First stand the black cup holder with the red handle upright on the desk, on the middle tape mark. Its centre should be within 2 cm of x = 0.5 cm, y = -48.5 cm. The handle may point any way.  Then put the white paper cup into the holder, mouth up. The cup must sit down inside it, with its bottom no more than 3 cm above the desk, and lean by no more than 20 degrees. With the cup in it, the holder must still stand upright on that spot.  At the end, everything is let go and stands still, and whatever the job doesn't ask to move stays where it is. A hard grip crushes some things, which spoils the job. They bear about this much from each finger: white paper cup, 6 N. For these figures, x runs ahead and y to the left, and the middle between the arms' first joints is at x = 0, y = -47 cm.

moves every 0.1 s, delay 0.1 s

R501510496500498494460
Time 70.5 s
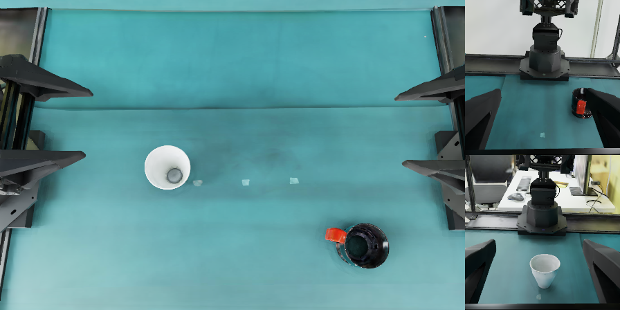C574 R542590278400495500500497600068 L458589281600496501501496400067

R503520491500497487460
R504532485500494480473
R505536480501492476491
R505536478502491475500
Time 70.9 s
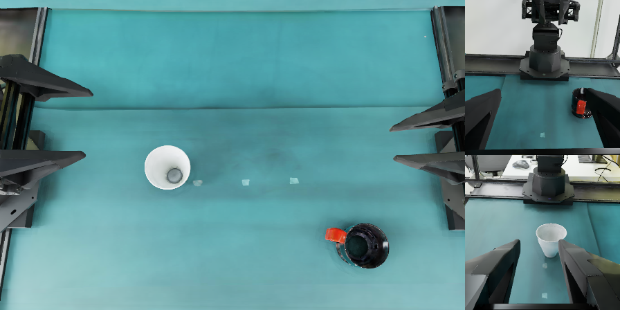C574 R543597277400509498498498600029 L458589281600496501501496400067

R505536478502492475500
R504538478503492474500
R504537478504492474500
R504537479506493474500
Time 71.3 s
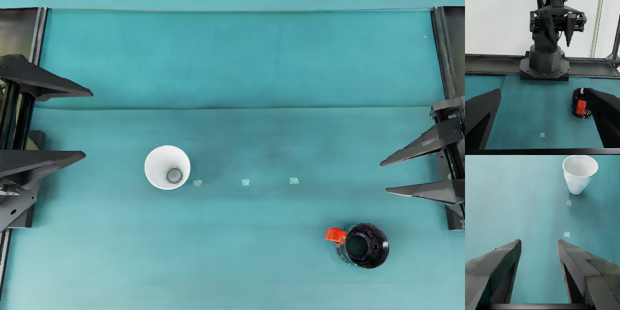C574 R545614269411544489487498599027 L458589281600496501501496400067

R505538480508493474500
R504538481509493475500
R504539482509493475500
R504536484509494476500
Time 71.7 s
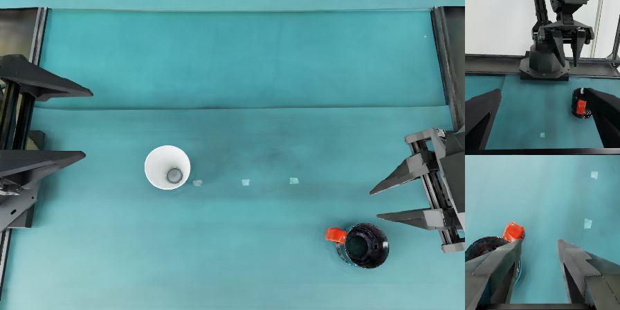C574 R548630263431572488478496598027 L458589281600496501501496400067

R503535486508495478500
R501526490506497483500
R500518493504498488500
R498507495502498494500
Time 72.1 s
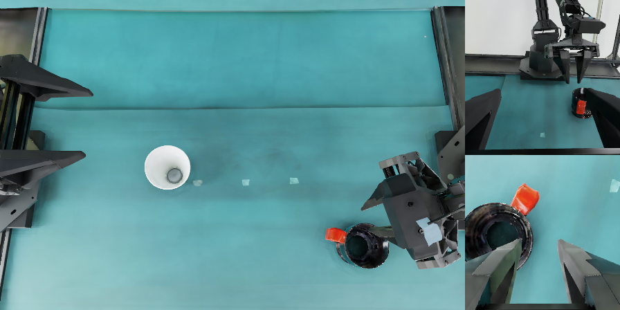C574 R549643259454588493473494596027 L458589281600496501501496400067

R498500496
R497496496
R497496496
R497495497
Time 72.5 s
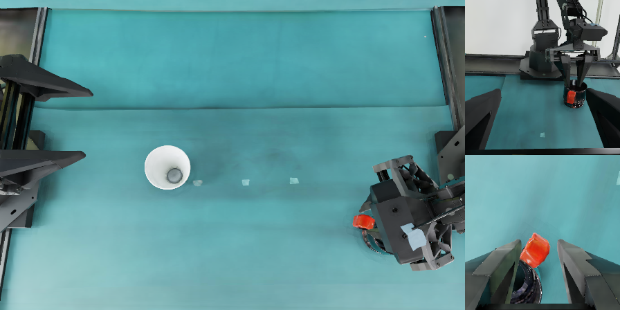C574 R549645259458590494472494596027 L458589281600496501501496400067

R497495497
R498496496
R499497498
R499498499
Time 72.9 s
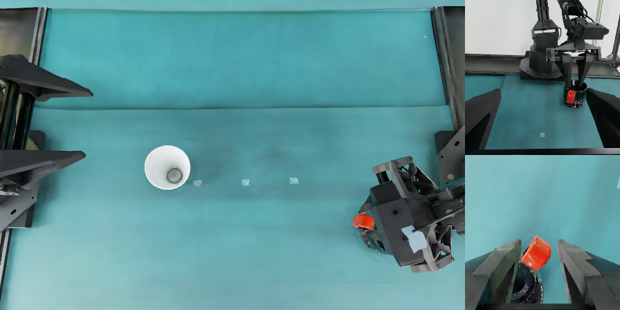C574 R549644258457590493472494596027 L458589281600496501501496400067

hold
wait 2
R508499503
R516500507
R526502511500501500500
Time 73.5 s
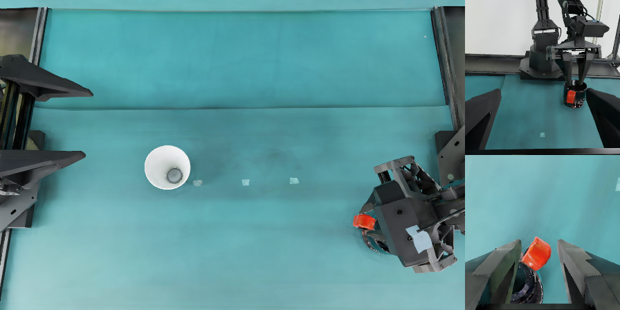C574 R549643259456589493471493596027 L458589281600496501501496400067

R533505513
R529506512501502498500
R523506509501502498500
R515507506
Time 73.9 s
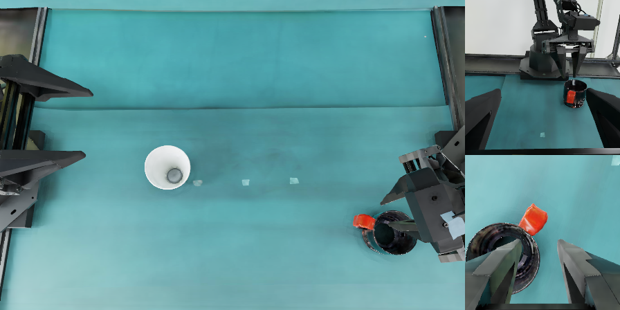C574 R558642262454589493472493596027 L458589281600496501501496400067

R509507504
R505507502
R504506502
R505506502
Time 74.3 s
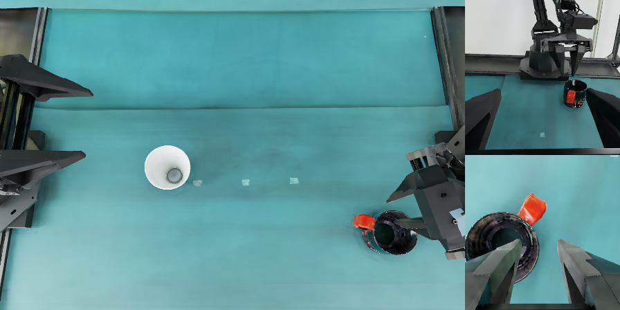C574 R559642263454589493473493596027 L458589281600496501501496400067

R505507502
R504505501
R502504501
R501502501
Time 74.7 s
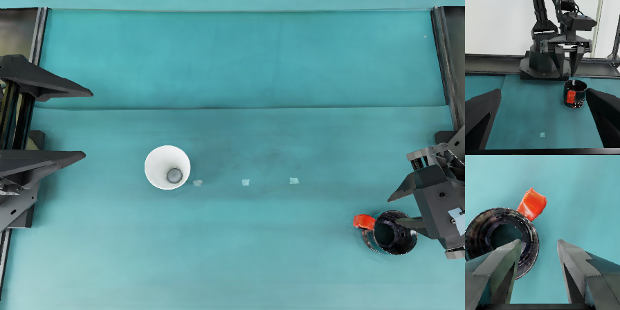C574 R560643263455589494473493596027 L458589281600496501501496400067

R501502501
hold
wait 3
R500510500
R500520500
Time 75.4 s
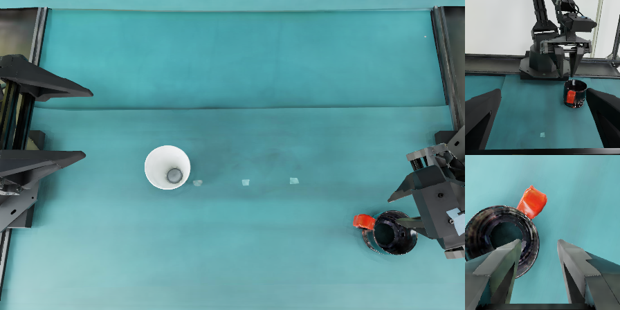C574 R561644263456590494473493596027 L458589281600496501501496400067

R500529501
R501533501
R501529501
R500523501
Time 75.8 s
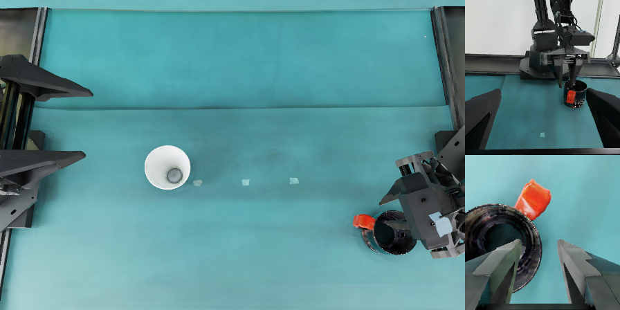C574 R561654263456590494473493596027 L458589281600496501501496400067

R500513501
R500505501
R501501501499501500472
R500500501499501500472
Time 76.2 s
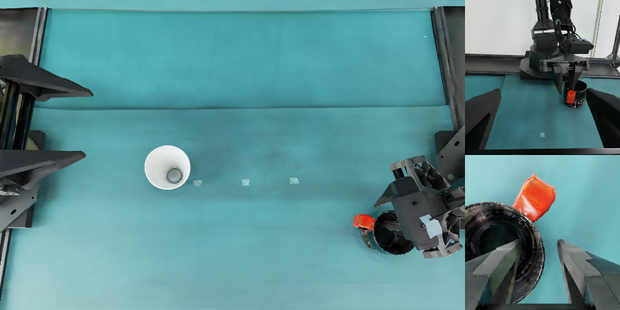C574 R561658263456590494472493596021 L458589281600496501501496400067

R500500501500501500486
hold
hold
hold
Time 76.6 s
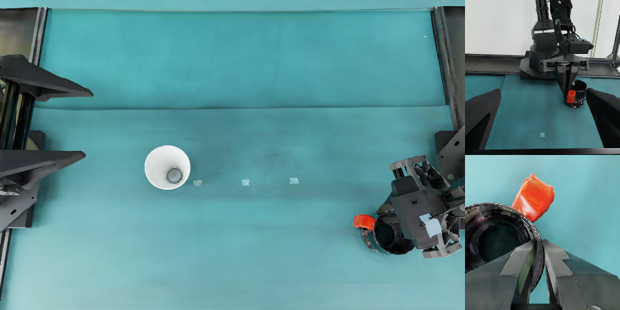C574 R561658263456590494473493596003 L458589281600496501501496400067

R500491501
R501483500
R499473499
R496467498
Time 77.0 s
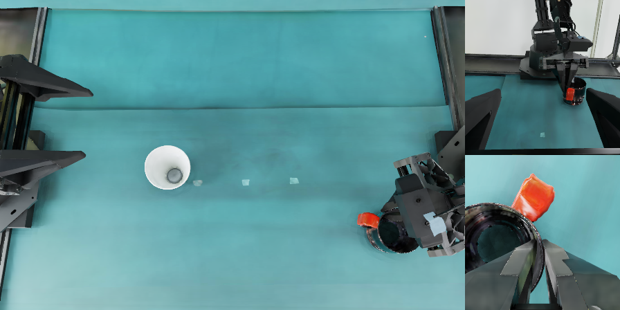C574 R562657264457590494473493596003 L458589281600496501501496400067

R495476498
R495486498
R496493498
R495494498
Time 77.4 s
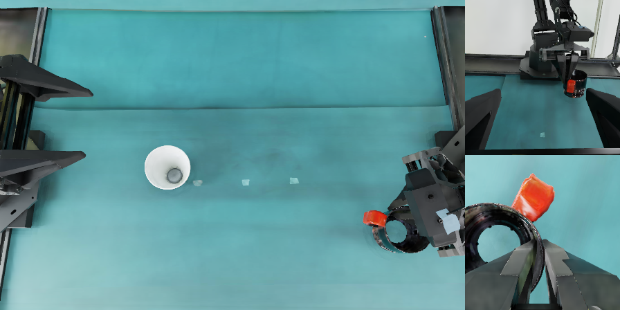C574 R562650264457590494474493596003 L458589281600496501501496400067

R495494498
R495494498
R497496499
R497498500
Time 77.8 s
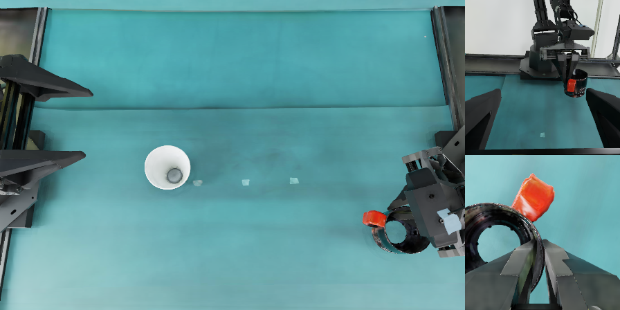C574 R562649263457590494474494596003 L458589281600496501501496400067

hold
hold
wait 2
R492499503500503500498
R485500506500505500498
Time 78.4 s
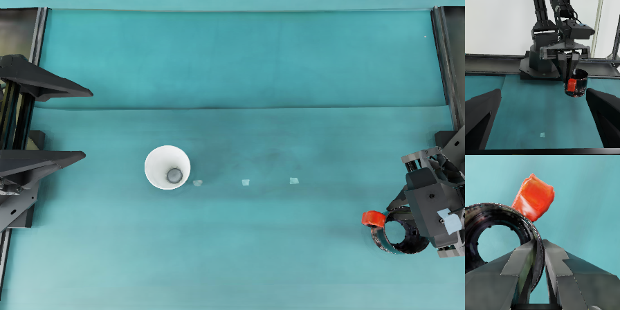C574 R561648263456590494474494596003 L458589281600496501501496400067

R471500513500508500498
R462499517500511501498
R451499522500513500498
R443499524501513501498
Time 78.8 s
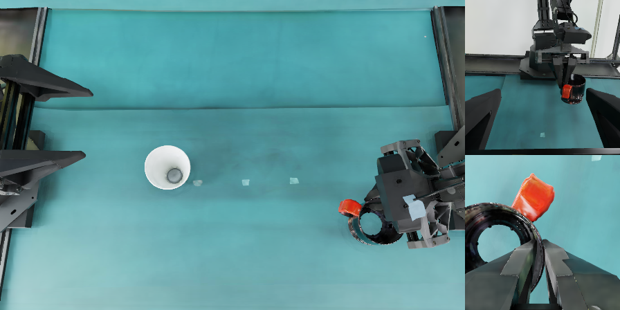C574 R550648268456590499484493599003 L458589281600496501501496400067

R437498526501512501498
R436498527501511501498
R439497526500510501498
R442496525500508501498
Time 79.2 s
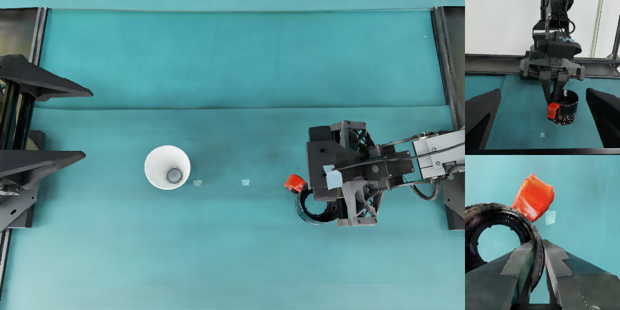C574 R528648277456590506499492600003 L458589281600496501501496400067

R447498523501506501498
R452500521501505501498
R461507515501504501498
R468511513500503501498
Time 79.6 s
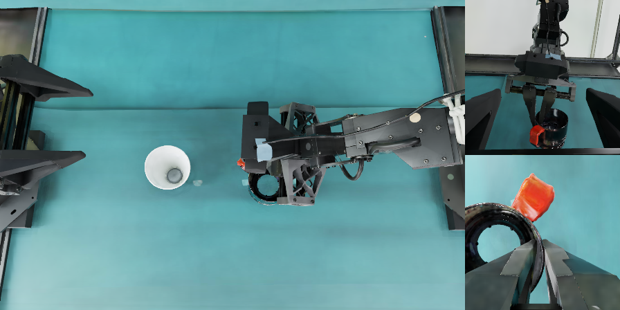C574 R510650285457590510507492599003 L458589281600496501501496400067

R480515508
R488516504
R495512501
R497506500
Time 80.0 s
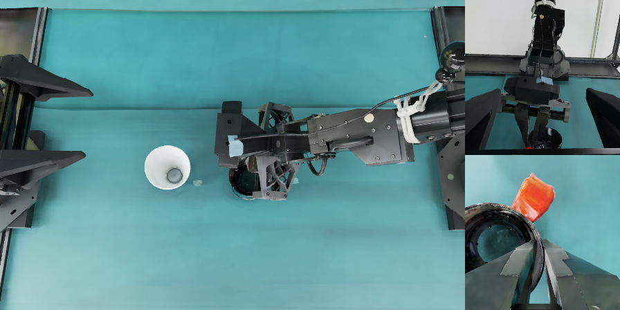C574 R503657288458590511508492599003 L458589281600496501501496400067

hold
hold
R501498500
R502499500
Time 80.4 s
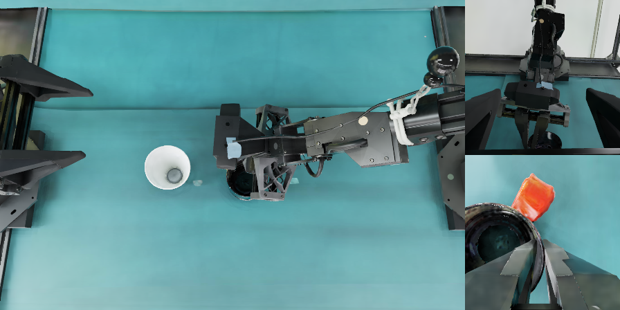C574 R502659288457590511508491599003 L458589281600496501501496400067

R501498500
R502498500
R502498500
R502498499
R502498500
R501498500
R502498500
R502498500500501501525 L503510503500499506460
R502498500500501501525 L506520505500498512460
R502497500500501501517 L509532509500497520473
R503497500 L512539512500497524492
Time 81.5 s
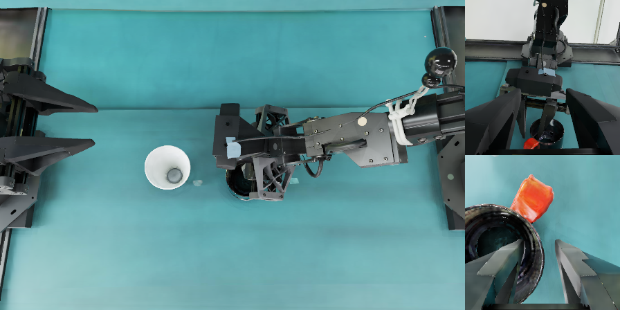C574 R502659288456589511509492599025 L459595282600506502502496400032

R502486499 L513542513500496527500
R501475499 L513543513500496527500
R505456499500500504500 L513541513499497527500
R507442498499499507500 L513542513498497527500
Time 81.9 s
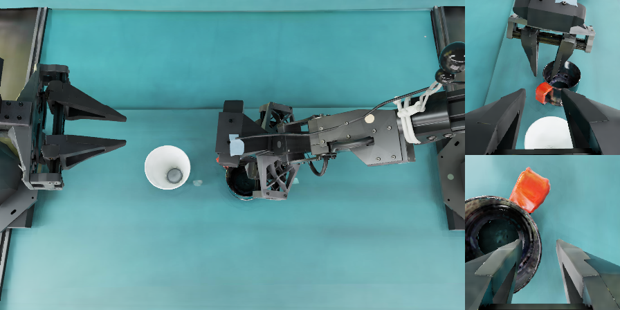C574 R504655288457590512510492599026 L463611286592538507508498400028

R528444496499499510500 L513541512495498526500
R550454496498499512500 L512540512493499526500
R563464496498499513500 L511539510490499525500
R567471495498500513500 L511539509488499524500
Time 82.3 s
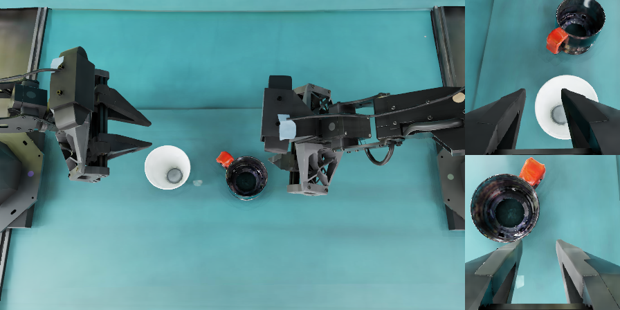C574 R515636287446583509509495599026 L467628291573568505510497401028

R565476496498500512500 L510537507489499523500
R563480495498499511500 L508535506490499522500
R553485496498499509500 L506525503494500516500
R545490497498500507500 L504517502496500511500
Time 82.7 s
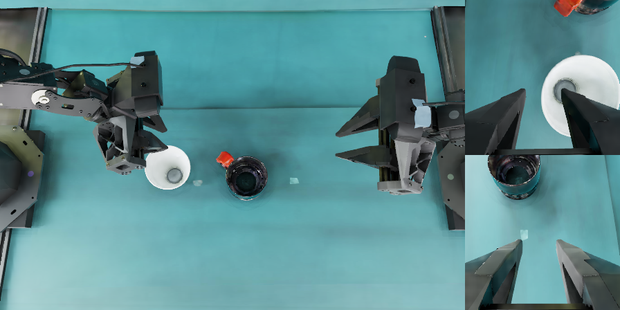C574 R538625285432573507509498600026 L469643293550586496513488402028

R531494497498500504500 L503506502498499505500
R522499498 L503499502
R512502499 L503495501
R505504500 L503494501
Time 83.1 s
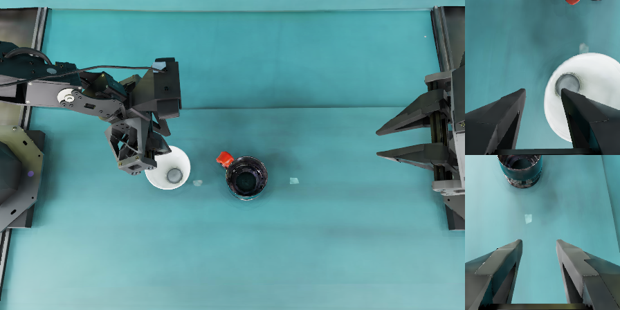C574 R549621284427568506509501600026 L469648293543590494514486402028

R501506500 L502494501
R500505500 L503494501
R500505501 L502495501
R500506500 L501496501
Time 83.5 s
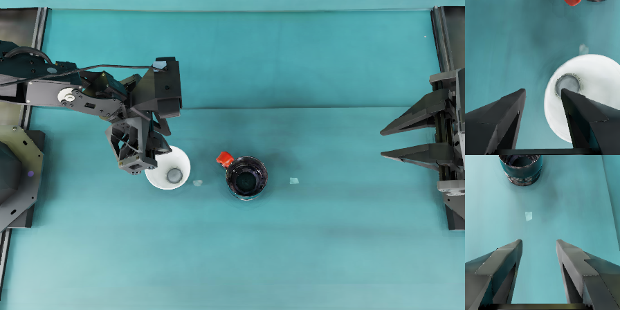C574 R550621284427568506509501600026 L470647293543590494515486402028

R499505501 L501497500
R499503500 L501497500
L501498500
hold
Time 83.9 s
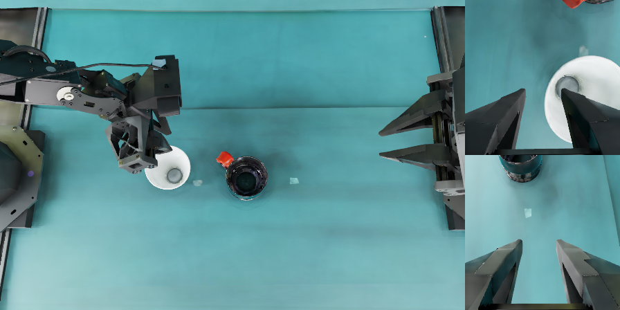C574 R550622284428569506509501600026 L470647294544590494515486402028

hold
hold
L499508497500501500500
L497518496
L495525494500503501500
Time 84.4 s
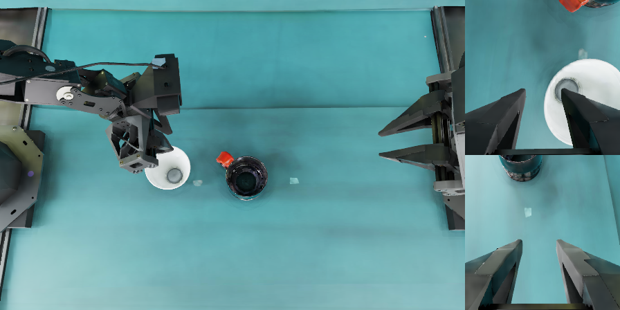C574 R550623284429570506509501600026 L471647294545589494515486402028

L492529492500503503500
L492525492500503503500
L491521493500502503500
L492515495500502502500
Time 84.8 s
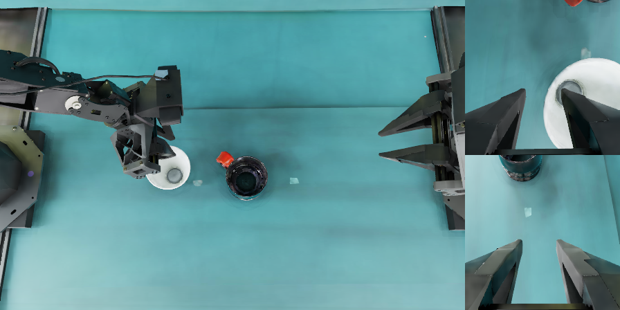C574 R550623284429570506509501600026 L471653293546589494513486402028

L493511496
L493510496500501503500
L493510496500501503500
L493510496500501503500
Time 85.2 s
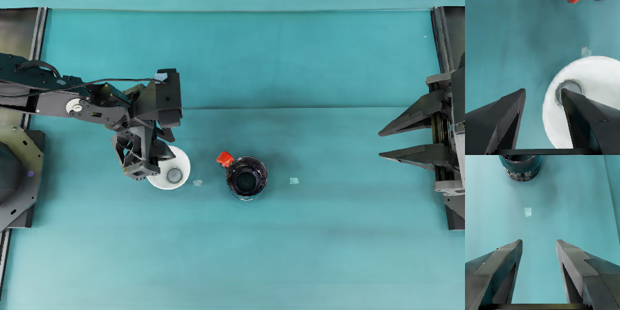C574 R550623284429570506509501600026 L470654292546589494513486402028

L493510496500502503500
L495507497
L497504499
hold
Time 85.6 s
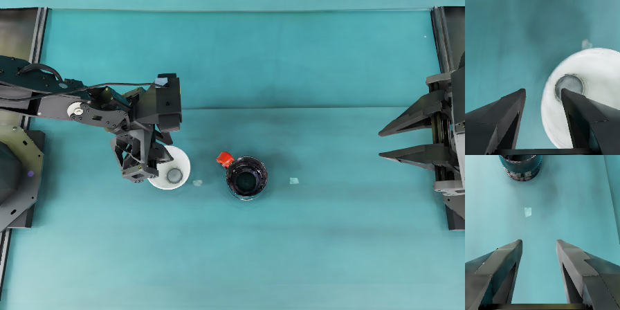C574 R550623284429570506509501600026 L469656292544589493513486402028

hold
L500501500500500500478
L500500500500500500478
L500500500500500500489
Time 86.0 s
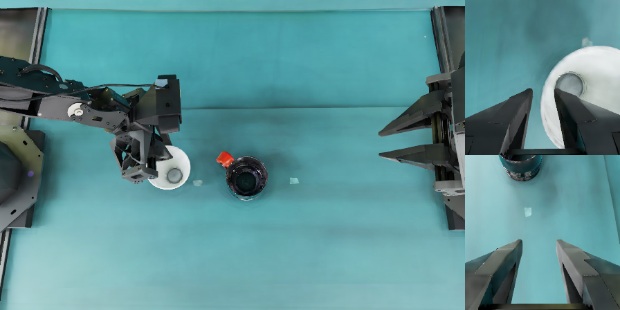C574 R550623284429570506509500600026 L469656291544590493512487402016

hold
hold
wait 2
L500492500
L500483500
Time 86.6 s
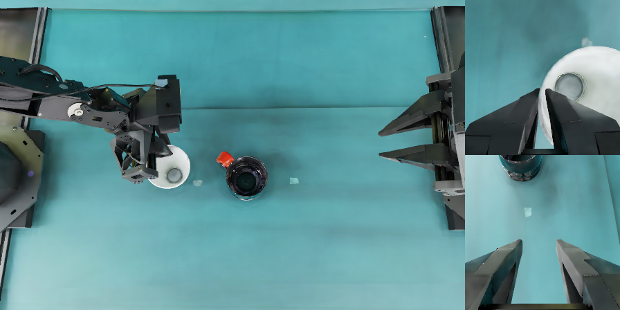C574 R550623284429570506509501600026 L469656291544590493512486402002

L501472500
L504464501
L506472502
L506483502
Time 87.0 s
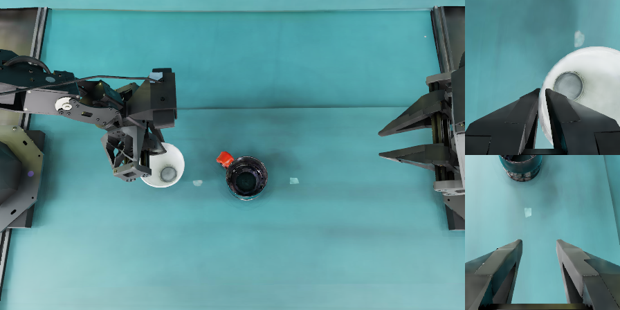C574 R550623284429570506509501600026 L467650291542591492512486402002

L506490503
L507490502
L507491502
L505494501
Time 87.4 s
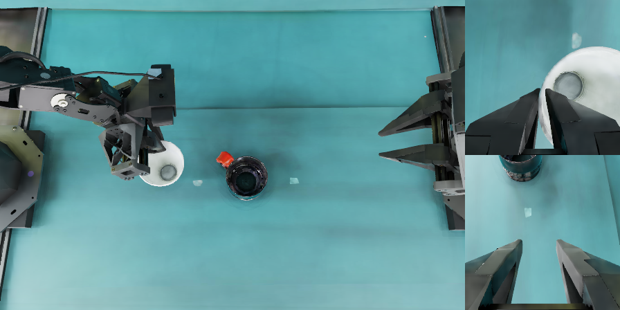C574 R550623284429570506509501600026 L468647291542590493512486402002

L503496501
L502498501
hold
hold
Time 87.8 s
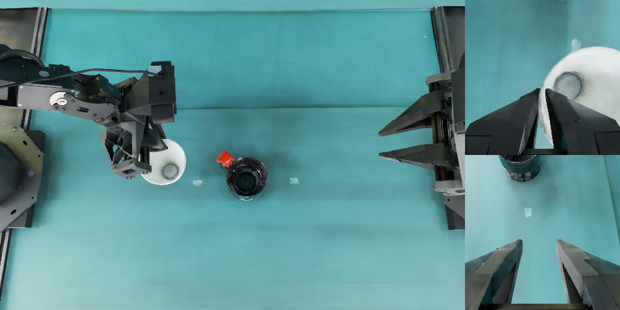C574 R550623284429570506509501600026 L469646291543590493512486402002

hold
L506494500
L512489499
L521481497500502501500
L528477496500503502500
L541476495500503502500
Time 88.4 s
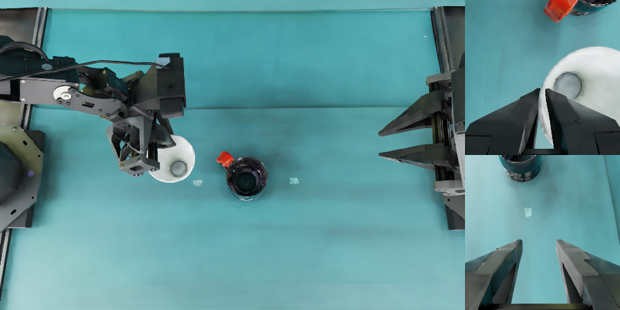C574 R550623284429570506509501600026 L473642291545589493512486402002

L552478494500504502500
L558487493500504502500
L558496493500504502500
L550511494500503502500
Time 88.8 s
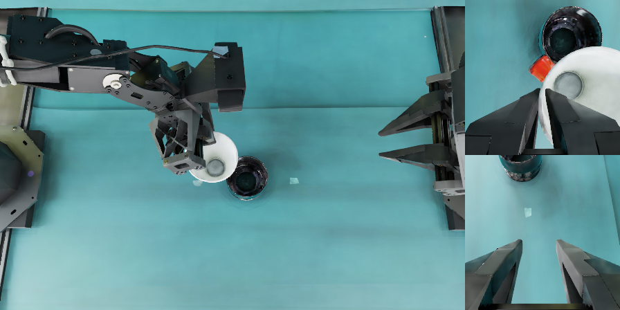C574 R550623284429570506509501600026 L493633289543590491508486401002

L542521495
L525530497
L513533499
L504531500
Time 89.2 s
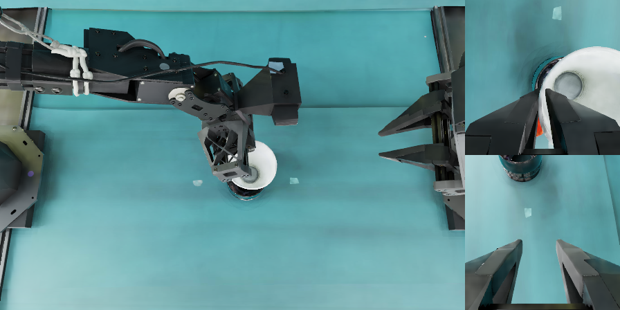C574 R550623284428570506509501600026 L506640288542590490507486401002

L499529499
L496525498
L496520498
L496514498
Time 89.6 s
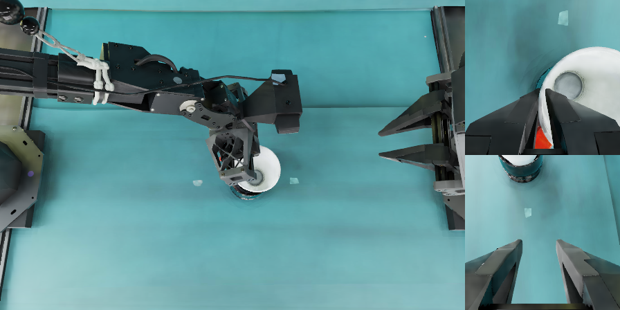C574 R550623284428570506509501600026 L507647288543590491507486401002

L495509498
L495507498
L494507498
L495507498
L495507498
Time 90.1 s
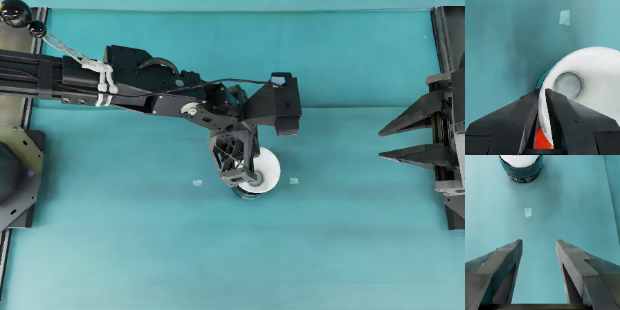C574 R550623284428570506509501600026 L508649288543590491507486401002

L496505499
L498503500
hold
hold
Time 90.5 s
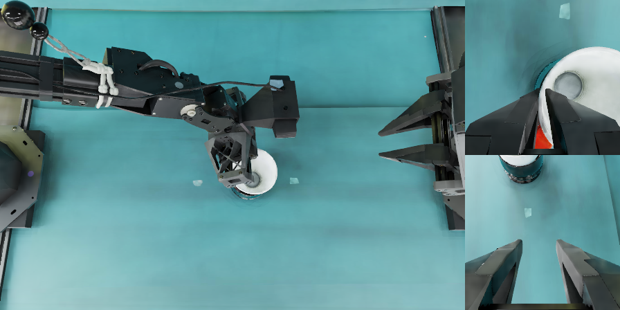C574 R550623284428570506509501600026 L506650288542590490507486401002

hold
hold
L500501500500500500518
L500499499500500500518
L500499500500500500511
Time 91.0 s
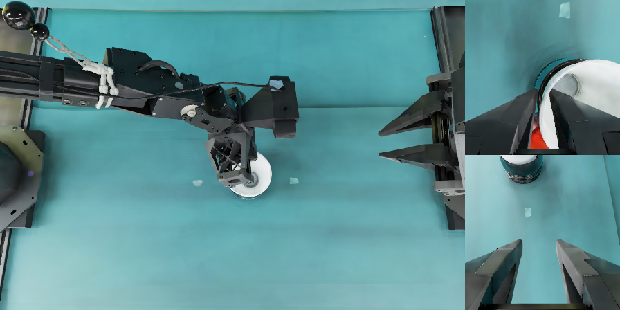C574 R550623284428570506509501600026 L506650288542590490506486401013

hold
hold
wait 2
L500491499
L499483500
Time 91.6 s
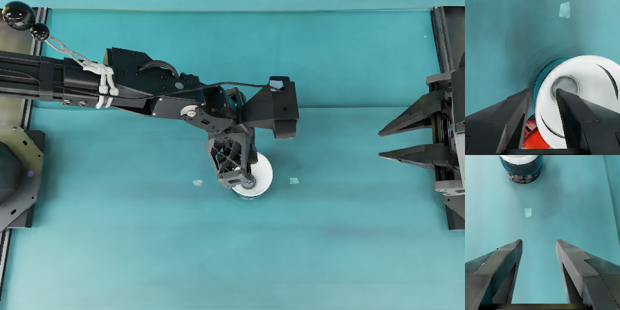C574 R550623284428570506509501600026 L506650288541591490506486401019

L500465500502500497500
L502447501504500492500
L495441500507499488500
L485442501509499485500
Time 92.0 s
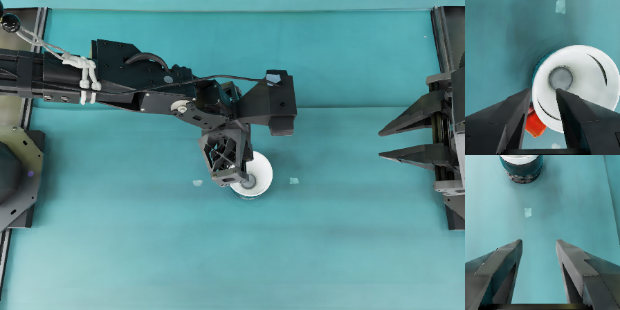C574 R550623284428570506509501600026 L504644287541591491506488401019

L478456500508500486500
L476468500507500488500
L480479501505499492500
L486484501504499493500
